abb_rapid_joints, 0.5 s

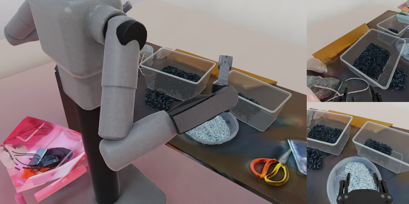R joints -33 24 38 -121 6 35 60, 342 -327 166, 67 41 -62, 52 -86 -1, 59. L joints 28 46 -9 -134 -34 49 -18, 367 195 185, 61 -44 -66, -59 -80 -1, 57. Camera -387 -752 767, 54 59 -61, 74 -68 0
T_ROB_R: MoveAbsJ [-33.1,24.4,37.8,-121.2,5.5,35.0,60.1], vmax, fine, tool0;
T_ROB_R: g_MoveTo 59.0;
T_ROB_L: MoveAbsJ [27.9,46.2,-9.1,-133.8,-33.7,48.8,-18.0], vmax, fine, tool0;
T_ROB_L: g_MoveTo 56.9;

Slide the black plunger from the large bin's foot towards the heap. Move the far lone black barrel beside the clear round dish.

T_ROB_R: MoveAbsJ [-35.5,23.6,25.2,-128.0,-0.9,37.3,55.1], vmax, fine, tool0;
T_ROB_R: g_MoveTo 48.0;
T_ROB_L: MoveAbsJ [43.1,59.7,-17.0,-132.4,-28.2,35.0,-35.6], vmax, fine, tool0;
T_ROB_L: g_MoveTo 46.7;
